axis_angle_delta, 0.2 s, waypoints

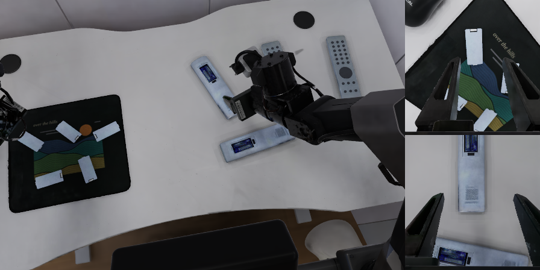R 412 -136 114, 63 26 -73, 37 -93 -1, 71. L 407 367 110, 30 26 -92, 75 -66 6, 42. Camera 102 -1 778, 32 -5 -95, -15 -99 0

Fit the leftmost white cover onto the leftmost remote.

right position: 0.1 0.6 -1.8; rotation: -0.40 0.81 0.43 1.2; gripper: 7.0
left position: 0.2 -0.1 -2.3; rotation: -0.04 0.90 0.43 2.2; gripper: 4.1
